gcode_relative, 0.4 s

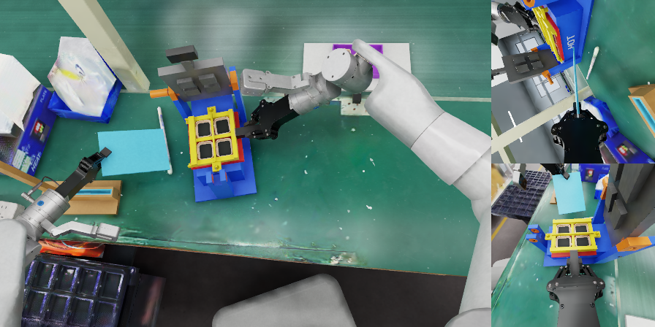R 512 -102 117, 15 75 -65, 98 -20 0, 20. L 565 230 134, 65 -70 -30, 6 44 -90, 3. Camera 142 -60 857, 37 0 -93, -31 -94 -12

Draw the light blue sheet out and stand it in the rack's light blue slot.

T1 G91 G1 X0.1 Y0.2 Z23.4 A0.2 B0.1 C0.0 S7.0
T2 G91 G1 X-9.1 Y28.3 Z24.8 A18.3 B3.0 C13.7 S0.0
